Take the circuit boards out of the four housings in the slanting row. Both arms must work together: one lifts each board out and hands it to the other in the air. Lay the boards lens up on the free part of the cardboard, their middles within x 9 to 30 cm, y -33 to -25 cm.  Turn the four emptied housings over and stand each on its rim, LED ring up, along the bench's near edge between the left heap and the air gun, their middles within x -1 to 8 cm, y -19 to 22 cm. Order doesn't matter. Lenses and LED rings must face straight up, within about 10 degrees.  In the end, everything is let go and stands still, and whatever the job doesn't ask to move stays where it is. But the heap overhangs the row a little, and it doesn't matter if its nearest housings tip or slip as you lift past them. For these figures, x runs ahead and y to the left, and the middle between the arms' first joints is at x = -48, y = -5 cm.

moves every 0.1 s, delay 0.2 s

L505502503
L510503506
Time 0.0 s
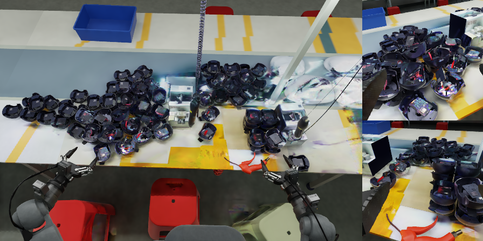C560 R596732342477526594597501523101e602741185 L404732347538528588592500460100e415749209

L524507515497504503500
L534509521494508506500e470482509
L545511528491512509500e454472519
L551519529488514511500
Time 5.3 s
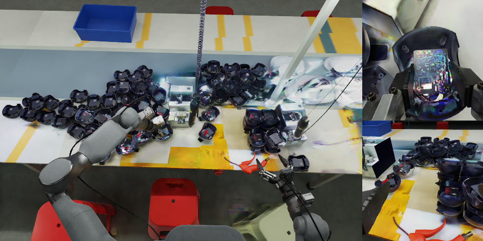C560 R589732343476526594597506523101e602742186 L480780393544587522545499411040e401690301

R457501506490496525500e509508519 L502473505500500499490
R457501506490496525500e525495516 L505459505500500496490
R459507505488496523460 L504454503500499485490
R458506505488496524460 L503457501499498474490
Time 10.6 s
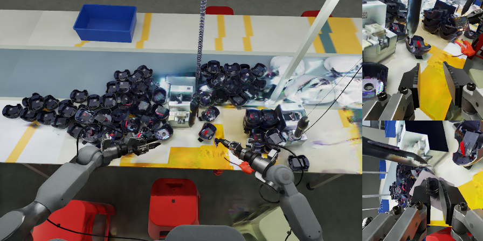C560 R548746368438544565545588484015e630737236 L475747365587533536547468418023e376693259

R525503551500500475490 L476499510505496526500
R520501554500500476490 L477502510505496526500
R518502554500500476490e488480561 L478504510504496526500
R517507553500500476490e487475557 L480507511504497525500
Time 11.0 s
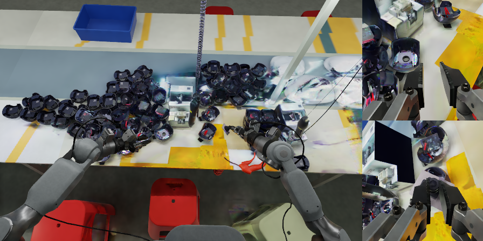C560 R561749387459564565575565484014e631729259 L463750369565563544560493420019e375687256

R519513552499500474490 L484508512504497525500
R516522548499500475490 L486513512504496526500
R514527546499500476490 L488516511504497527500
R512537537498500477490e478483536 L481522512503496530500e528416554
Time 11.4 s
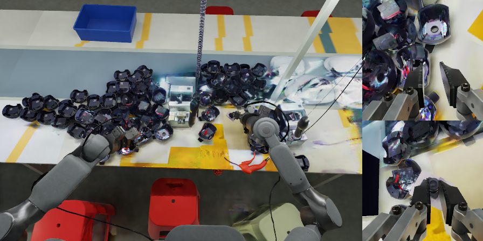C560 R569754409485575565593533484014e624723281 L455754373535579550563520425019e376683262

R509541532498500479490e479482531 L474525513504495533500e541414562
R510537522499500486490 L471524513503496527500e539435550
R504531513499501495490 L476521510502498517500e529465533
R505520506 L486514507501499507500
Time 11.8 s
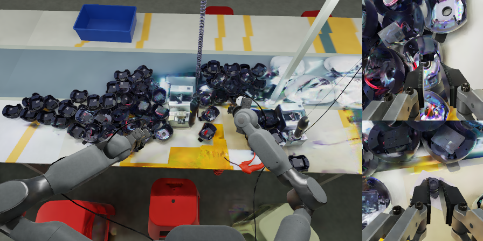C560 R572768424508576564599503484014e614718295 L453762377509584554556540428019e384664278

R501512502e504487505 L495509504
R501505501e506486504 L497504503
R505499501 L497501502e505492504
R502499501 L498500501e505492503
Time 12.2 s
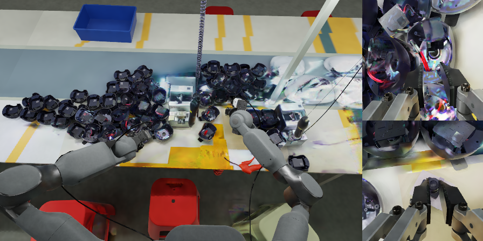C560 R573775426511577563599500483014e612717298 L449767380500584555553547429019e391656286

L497498502
L498499502
L499499502
L499499501
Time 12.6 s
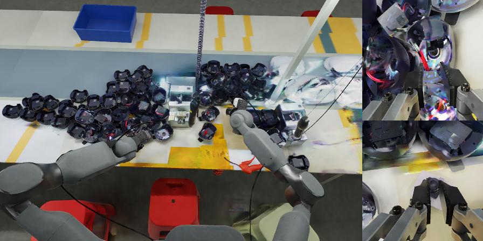C560 R574775426511577563599500483014e612715298 L449768380499584555553547429019e392654287

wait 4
R500505500 L500505505499503499500
R500509500 L500509509499505498500
R500514498 L496515512499504499500
R498516498e503493502 L497520511499503500500e517492517
R498513498e503490503 L498518510e519491519
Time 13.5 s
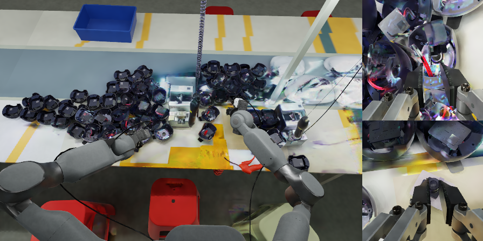C560 R574777427512576564598500483014e612715298 L449769383504584555550546426019e393654288

R502506500 L496514509
R501502500500500500518 L497510506
R500502499500499500518 L498508502
R500502499500499500515e502493502 L499503501e506496505
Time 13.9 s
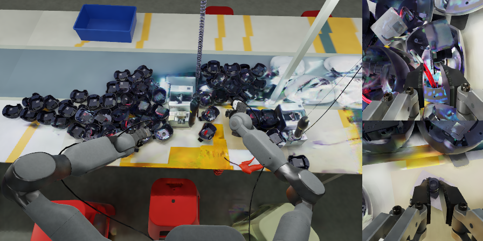C560 R574781426511576564598500483015e613713299 L449775387505584554548546425019e399653294

R499502499500500500505e502493502 Le506495504
hold
hold
R498501499
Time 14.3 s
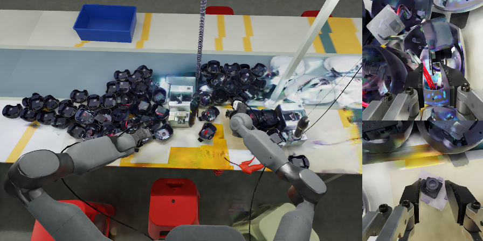C560 R574781426511576564599500483031e613712299 L449777387505584554548545425019e400652295

hold
hold
hold
hold
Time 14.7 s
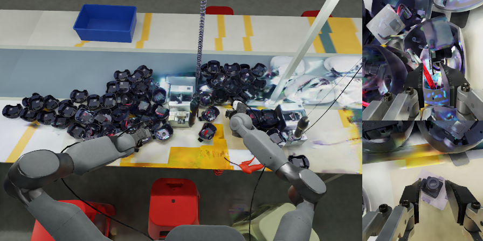C560 R574781426511576564599500483031e613712299 L449777387505584554548545425019e400652295

hold
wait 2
R500495499 L500500501500500500481
R500490497 L500501501500500500481
R501474490501500502500 L500501500500500500491
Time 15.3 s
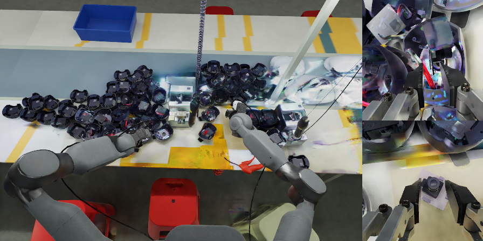C560 R574781426511576564599500483031e614711299 L449777387505584554548546425015e400652295

R501461484502500504500 Le507493504
R498453475506498511500e538485471 L501499499e508490503
R495452466509497518500e548486456 L500496500
R496457458510497520500 L502487500
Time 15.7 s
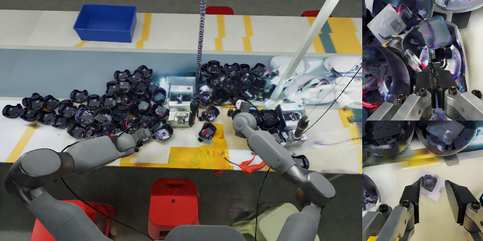C560 R574770421507575565598506483031e621709293 L449777387504584554549546425002e401651296

R488462454510496522500 L504479499
R477473451509496522500 L504468500500499498499
R470479451509497521500 L503461500501497496499
R459487451509496521500 L506457500502492491499
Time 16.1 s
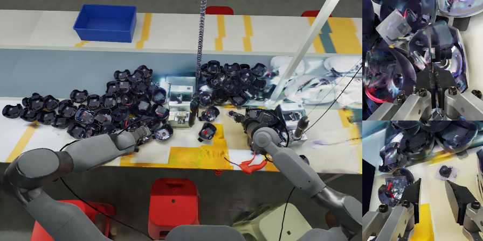C560 R571752405483563576592538489031e638704273 L449771387504584554548545425002e401647294

R457492454509496520500e510508464 L511458497503489487499e487488475
R453497456508496521500e504514472 L519464491504488486499e489491479
R453500458508497522500 L527470485503488486499
R453503460508497521500 L534478480502489486499
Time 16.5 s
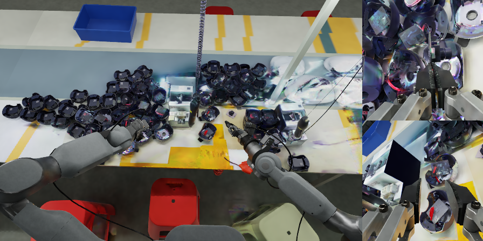C560 R555745387462542583576565501031e644706257 L452755386508582557564539434002e397643285

R451506461507496521500 L537479481503489486499
R449507462507496521500 L538483479503489486499
R450506465508497521500e478548490 L538484478502489486499
R448506468507497521500e468557489 L537488477502490487499
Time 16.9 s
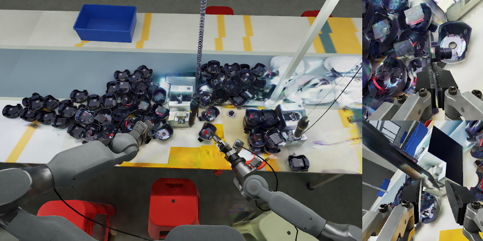C560 R535743372449515585551585515031e642715252 L464746379513577562582527449002e393643281

R451506473507498521500 L536488479502490487499
R452502482507499520500 L531493480501492489499
R452504489506499518500 L526494483501494492499
R464501500504499511500e454541493 L519496487500496495499
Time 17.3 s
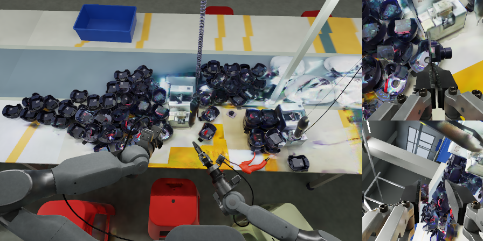C560 R513741360445487583521594529031e629736249 L478740371517572567593511464002e393645282

R475503509502500505500e465529493 L516497490500498497499e504504508
R492500513 L510498494e502505506
R496501508 L507500495
R500500505 L503500498
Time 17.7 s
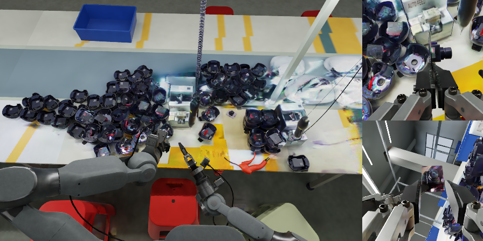C560 R498741360447474581506594534031e613751248 L485738367518570569595506469002e395646285

Re498502496 L501501499
Re498502496
R501502500
R501502500
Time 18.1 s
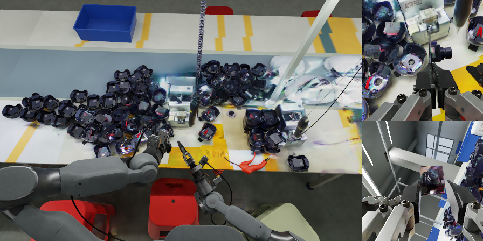C560 R498740361447474581506594535031e611752249 L486738366518570569595505469002e395646286

R501502500
hold
hold
hold
hold
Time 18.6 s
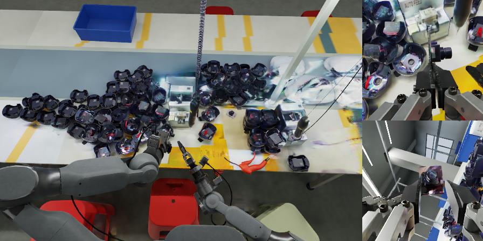C560 R498741361447474581506594534031e610753249 L486738366518570569595505470002e395646286

R496499505
R491497509
R487494514500501500500
R486494516e480510507
R489494514e482509504
R495496513
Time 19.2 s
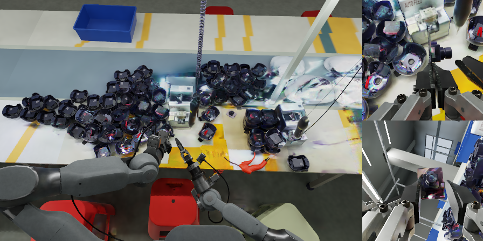C560 R494740365448474581507594534031e607754251 L486738366518571569595505470002e395646286

R497498508500500500475
R498497504500500500475
R499499502500500500483
R499499501500500501493
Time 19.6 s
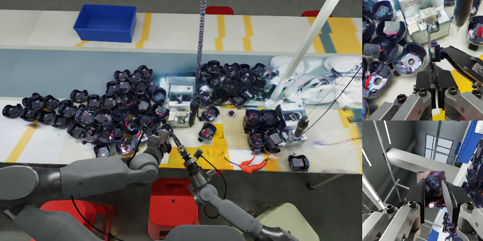C560 R492738369448474581507594534019e603756253 L486738366518571569595505470002e395646286

R499499501500500501493
R500499501500501500493
hold
hold
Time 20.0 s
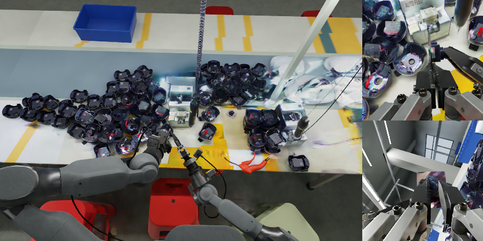C560 R492738369448474581507594534014e602756253 L486738366518570569595505470002e395646286

L501500499500500500516
L501500499500500500516
R503503503 L500498498500500500512
R505506505 L499496498
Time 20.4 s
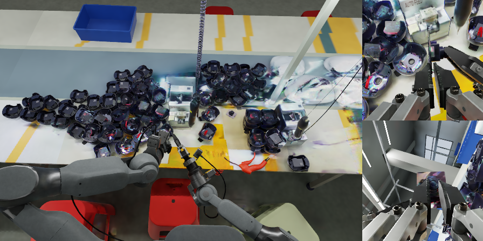C560 R492738370448474582507594534014e603756253 L486738366518571569595505470009e395646286

R523510503498500496490 L495492494
R540511498497500493490 L492488490
R552507491494502485490e549473476 L482488487500499502500
R552503484491502479490e556462475 L473491486500499505500
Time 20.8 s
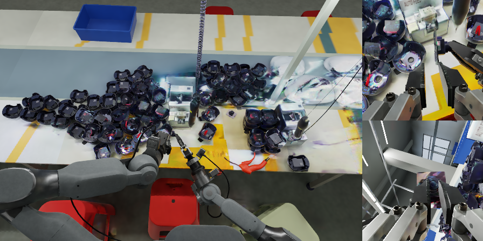C560 R498742371448478582510594532014e608753251 L485737363518571568595505469016e393646283

R554492484491501478490 L464498489500499508500
R554491487491501477490 L459504492499499510500e481516475
R553492498492501477490 L456510497498497511500e483519480
R552494509491501477490e529456498 L457513500499497510500
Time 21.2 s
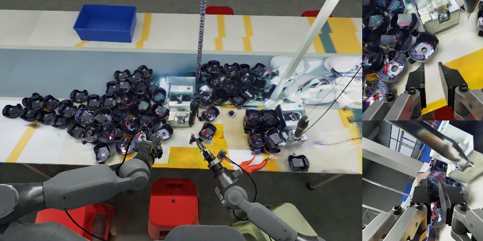C560 R522746367448507585540590517014e629737244 L474735358511573568594514469016e387648274

R550497523491502477490e516472507 L458516502498498511500
R547497532492503477490 L456520503498497511500
R545499541492503476490 L457520507499497511500
R542500546492502476490 L458525505497497511500
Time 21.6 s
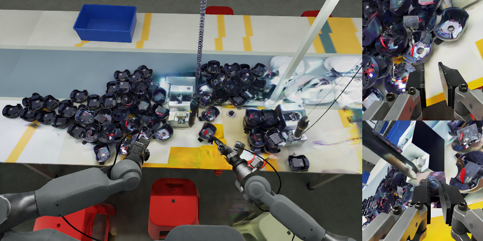C560 R543747371457537582569573502014e640721246 L457741358498575566591528471016e382653268

R537504549492502477490 L461528507497498512500
R536510549491503477490 L463530510498498512500
R533519547490503477490e473506552 L470531510498498511500
R530526545490503476490e471501552 L475530511498498510500e517492530
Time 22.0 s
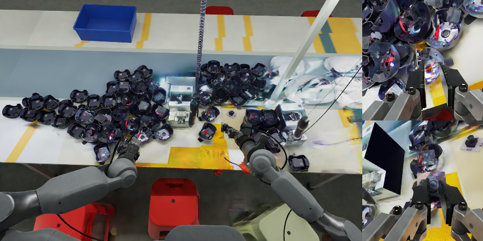C560 R559751389477560576590544492014e636720262 L441750361484575564586542472016e383654270

R523537538490503478490 L483525510499498506500e516493526
R519543532491503479490 L487520509499499504500
R513541522493502486490 L492515506
R507535514496501493490e491491517 L494511505
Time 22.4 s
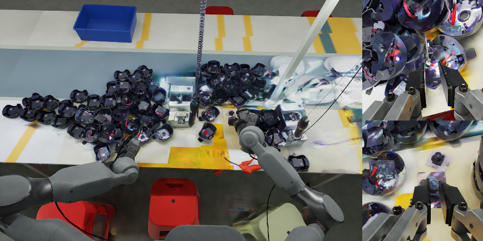C560 R570763405503574567598510485014e625721281 L433761365475574562582551473016e388652279

R507523508499501497490e501486509 L496507503
R505513503 L497504502
R504505501 L499501502
R503502500 L499500501e503497503
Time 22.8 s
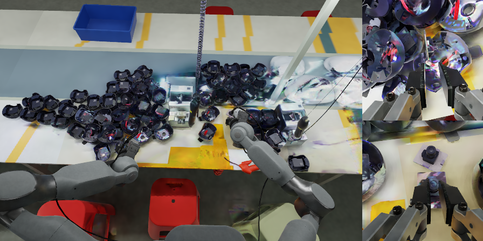C560 R572775411511576564599500483014e620719289 L432764367474574562581552472016e389653282

hold
L498500501
hold
hold
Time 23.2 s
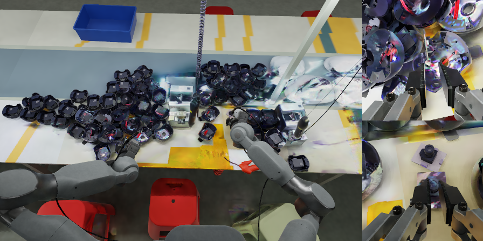C560 R572775411511576564599500483014e620719289 L432765367474574562581552472016e390653282

hold
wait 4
R500505500 L499504504500497499500
R501510500 L497508509499493497500
R502514499 L495511513499494498500
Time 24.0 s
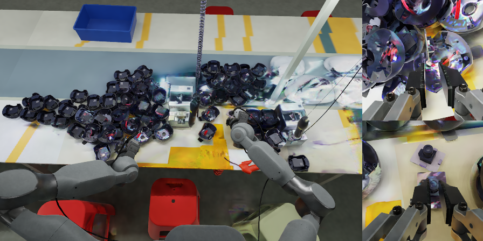C560 R573775411511576564599500483014e621719288 L431765367474574562581551473016e390653283

R501515499e502493503 L494513515499496499500
R499511499e502490505 L495514511
R502506500 L496511510
R501502501500500500519 L497508506
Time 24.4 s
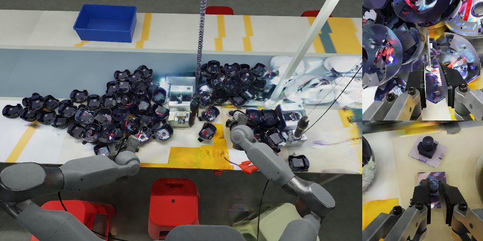C560 R573781411511576564599500483014e621718288 L429770372471576558585549478016e393654288

R501503500499500500519 L498505504
R500502500499500500515 L500502502
Re501494503
R498500500e501494503
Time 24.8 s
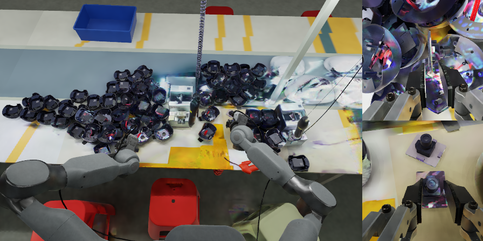C560 R574782411511576564599500483029e621717289 L428773374471576558585549478016e394656289

hold
hold
hold
hold
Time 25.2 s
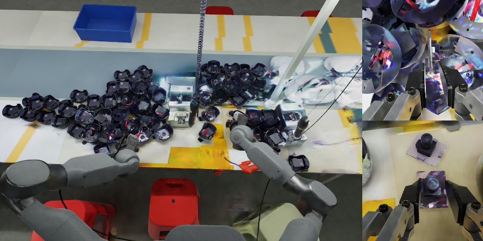C560 R573782411511577563599500483031e621716289 L428773374471576558585549478016e394656290

hold
hold
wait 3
R500494498 L501501501500500500484
R499488497 L501502501500500500484
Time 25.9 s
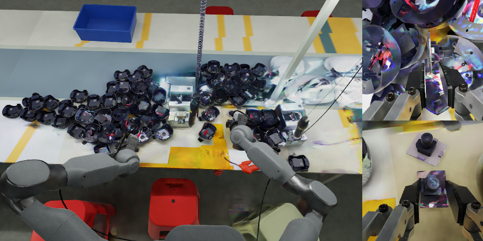C560 R573782411511577563599500483031e622715289 L428773374471576558585549478016e394656290

R498470490502500503500 L500501501500500500492
R497457483503499506500
R497449475507498514500 L499498500
R494448467511497521500 L499495500
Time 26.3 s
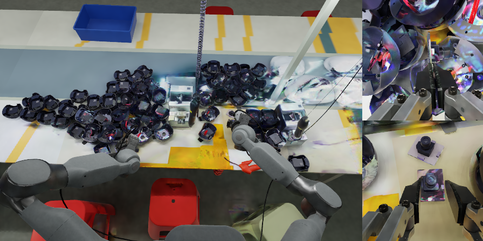C560 R573775407509577564598503483031e626713286 L428773374471576558585549478002e394656290

R491457459511497523500 L499483500
R481464454510496523500 L500473499
R467473454510496523500 L501459500502501497500
R458481456510496522500 L501449501503501494500
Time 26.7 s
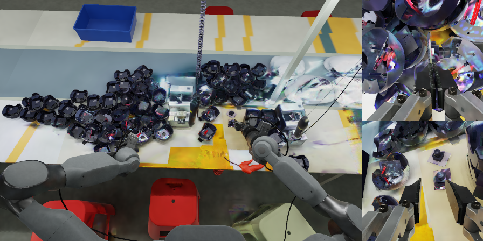C560 R571755395485565574593535488031e640707267 L428769374471576558585549478002e393654287

R449492457509496522500 L518453499503502490500
R449496460509497523500 L537460496504503488500
R446501462509496523500 L550470493504504487500
R446504464508496523500e491532488 L555477492504504487500
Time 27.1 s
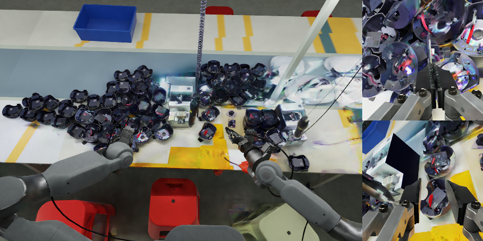C560 R554745379463542583576565500031e646705252 L433752373480577560589540478002e387650276

R444506466508496523500e484544491 L556483491504504487500
R446505469508497524500 L556485492504504488500
R446505473508497524500 L557490490503504488500
R445506476508497523500 L557490490503505488500e503511514
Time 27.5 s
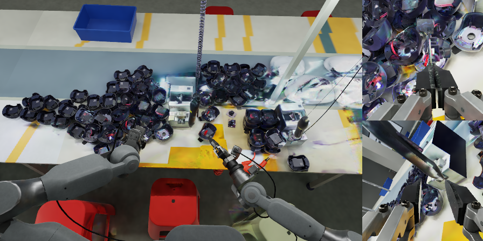C560 R532743366449513585549586516031e641718248 L455743371498576565594524475001e387649275

R446504485508497522500e448566490 L551493490502504489500e502514514
R447503493507498521500e439564488 L544494492502503490500
R463502505504500514500 L533496494502502494500
R473501513502500507500 L524498495501502497500
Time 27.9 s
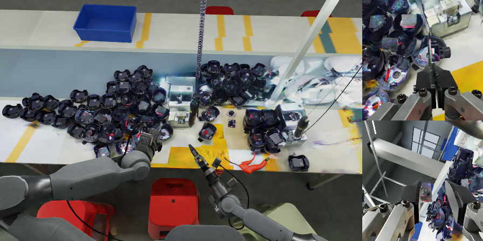C560 R508741357445483582516594531031e625741247 L477739368514572568595509471001e389652281

R485498512501500503500 L515499496
R491498507e486509498 L509499498
R497501503e492506495 L504500499
R501501502 Le499505501
